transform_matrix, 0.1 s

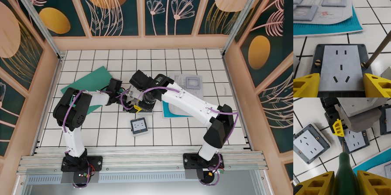R 244 -21 189, 24 17 -95, 91 -38 16, 26. L 306 11 49, -8 -90 -43, -100 8 1, 51. Camera -142 -20 933, 49 -1 -87, -2 -100 0
right matrix: 0.335 0.911 0.242 0.244 0.909 -0.380 0.172 -0.021 0.249 0.162 -0.955 0.189; gripper: 0.026
left matrix: -0.023 -0.997 -0.078 0.306 -0.434 0.080 -0.897 0.011 0.900 0.013 -0.435 0.049; gripper: 0.051

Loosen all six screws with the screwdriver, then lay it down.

right matrix: 0.098 0.986 0.136 0.231 0.978 -0.121 0.171 -0.027 0.185 0.116 -0.976 0.177; gripper: 0.000
left matrix: 0.048 -0.997 -0.056 0.305 -0.505 0.024 -0.863 0.027 0.862 0.070 -0.503 0.027; gripper: 0.045
